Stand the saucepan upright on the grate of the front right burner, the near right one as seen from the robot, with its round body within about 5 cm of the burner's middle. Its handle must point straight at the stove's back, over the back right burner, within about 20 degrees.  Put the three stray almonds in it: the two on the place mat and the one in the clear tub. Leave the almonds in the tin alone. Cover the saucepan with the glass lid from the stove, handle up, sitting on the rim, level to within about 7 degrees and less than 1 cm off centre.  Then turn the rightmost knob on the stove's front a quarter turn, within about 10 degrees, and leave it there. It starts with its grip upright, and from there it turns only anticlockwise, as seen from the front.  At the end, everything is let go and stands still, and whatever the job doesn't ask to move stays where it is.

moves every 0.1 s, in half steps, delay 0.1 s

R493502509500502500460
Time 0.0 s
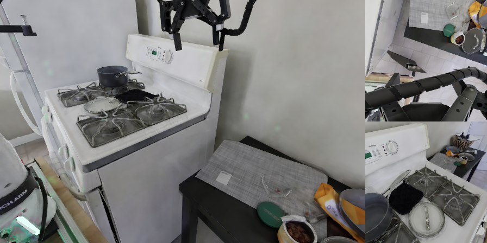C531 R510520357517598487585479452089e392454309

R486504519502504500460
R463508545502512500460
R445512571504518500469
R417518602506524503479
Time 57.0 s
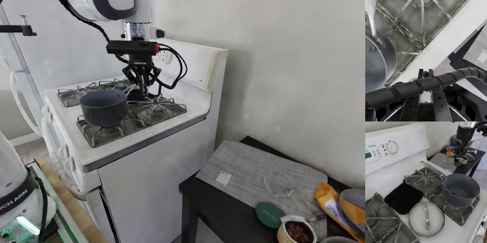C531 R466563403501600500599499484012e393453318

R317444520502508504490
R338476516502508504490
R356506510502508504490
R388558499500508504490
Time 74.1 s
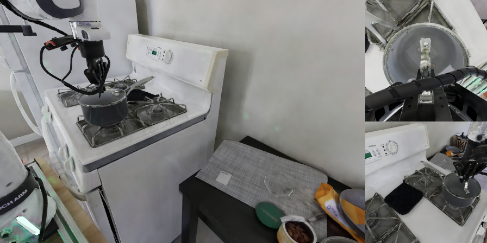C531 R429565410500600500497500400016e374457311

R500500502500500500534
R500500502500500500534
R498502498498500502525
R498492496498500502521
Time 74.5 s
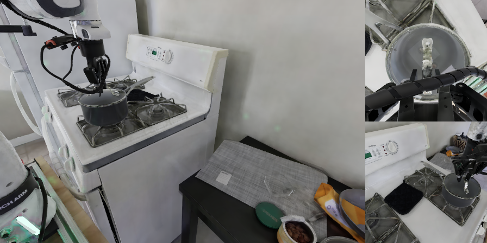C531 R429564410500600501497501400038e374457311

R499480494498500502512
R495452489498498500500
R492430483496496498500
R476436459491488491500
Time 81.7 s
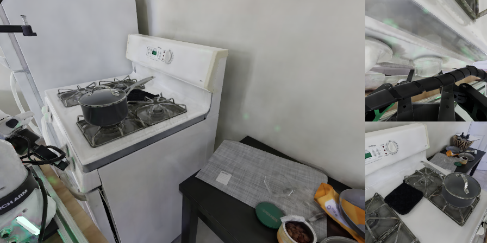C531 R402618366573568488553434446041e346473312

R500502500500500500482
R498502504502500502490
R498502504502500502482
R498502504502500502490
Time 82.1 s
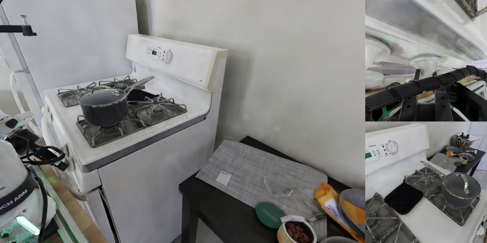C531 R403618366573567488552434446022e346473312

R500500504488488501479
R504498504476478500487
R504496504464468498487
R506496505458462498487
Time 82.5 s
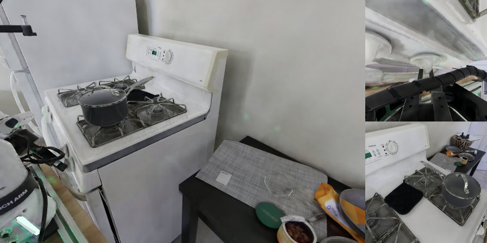C531 R402618365573567487555431452012e346473312

R506496505454462499490
R505496507452462499490
R505496507450462499490e500496538
R505498507448462499490
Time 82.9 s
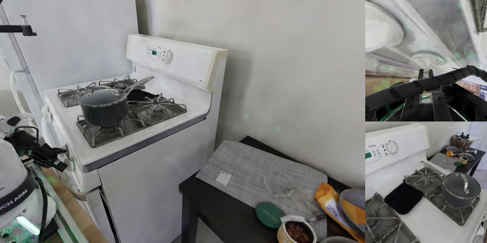C531 R402617365577563487559423477011e346472314

R505498509448462499490
R505498509448462499490
R505498509448464499490
R507498509448464501490
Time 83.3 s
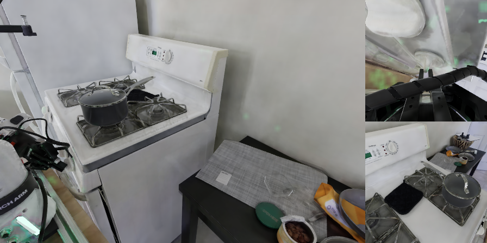C531 R403616364580558486559420505010e346472317

R505500511460474502490
R505502511474482501490
R505504511486490503491
R505504511492492503491
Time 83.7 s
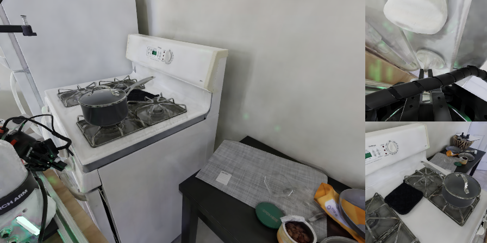C531 R403616364582555485557422525010e346472320

R505504511494494503491
R505504511494494503491
R505504511494494503491
R505504511496494504491
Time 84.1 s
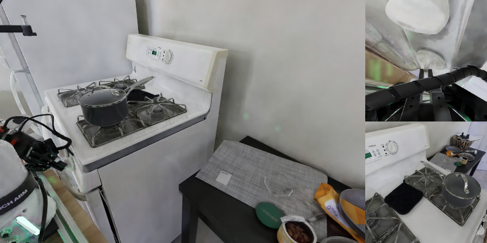C531 R403616364582555485557422526010e345473320

R504502504498498502491
R500500500
R502500500500500500519
R502500500500500500519
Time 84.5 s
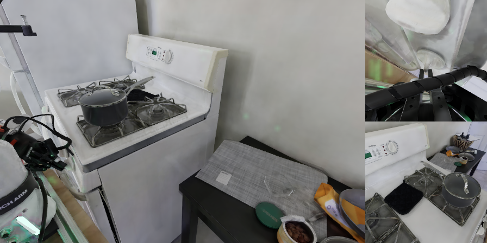C531 R403616364582555485557422527010e345473320

R502500500500500500518
R500500500500500500509
R492496501
R484490500
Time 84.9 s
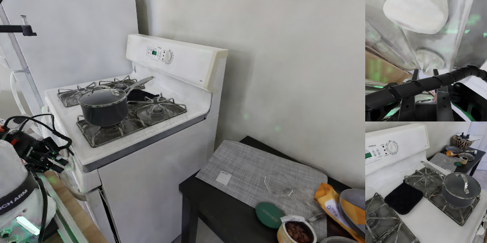C531 R403615364582554485557422526028e346472320

R470478501
R456464502
R453438509
R454416515
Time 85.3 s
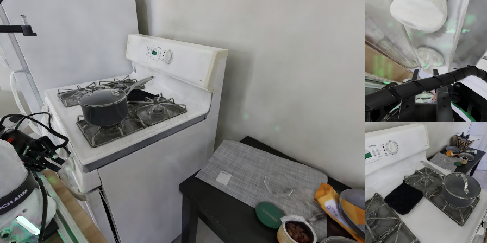C531 R400613364583554485556422527028e349470320

R466390521
R476374520
R483382512495502506500
R487394505493502505500e598464442
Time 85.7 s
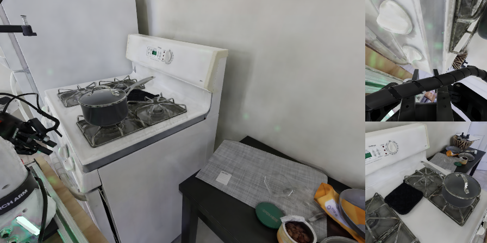C531 R396598370583554487555421525028e363461318

R491412505494500503500e552486425
R493426513e519500415
R493448513
R495466510
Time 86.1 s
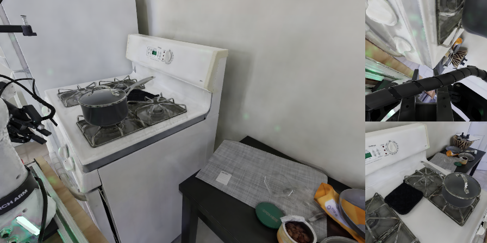C531 R395588370582555484558423527028e374456315

R497476506
R498482504
R498486502
R498488500
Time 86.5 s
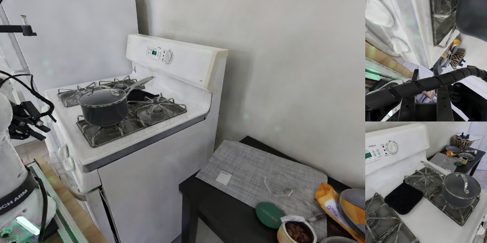C531 R395586371582555485557422527028e374457311

R498488500
R498490502
R498494502
hold
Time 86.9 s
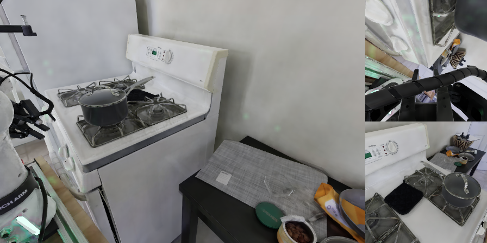C531 R394584371582555485557423527028e374457308

hold
hold
hold
hold
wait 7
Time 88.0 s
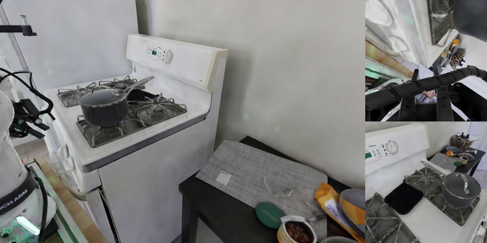C531 R394584371582555485557423527028e374458307

hold
hold
hold
hold
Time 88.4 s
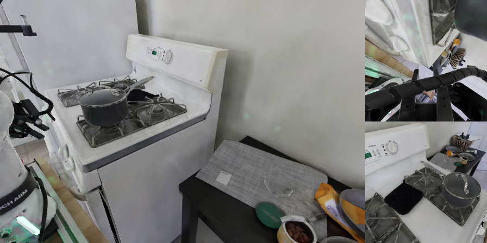C531 R394584370582555485557423528028e374457308

done
